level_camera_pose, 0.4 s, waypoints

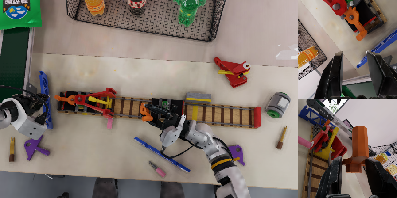R -9 741 164, -91 -2 41, 30 -69 65, 28. L -297 715 187, 36 81 46, -64 57 -51, 29. Camera 850, 0 97 26, 100 0 0
R498685291409498541530431565028 L426679297536581546436557449029

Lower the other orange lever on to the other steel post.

R496684291408497539530429564000
